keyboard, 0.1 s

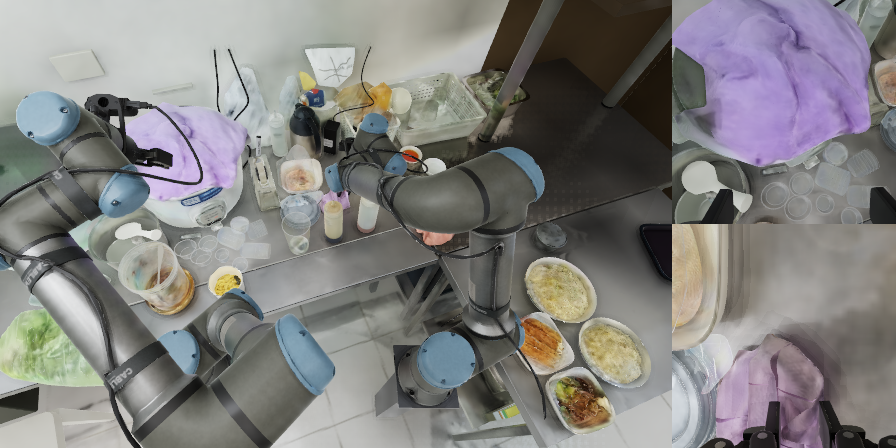R 50 1020 761, -25 97 -6, 95 26 20, 28. L -409 637 546, -3 87 49, 100 2 2, 88. Camera 1070, 2 85 53, 100 -2 0

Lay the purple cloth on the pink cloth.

R> d1 r13 s3 x28
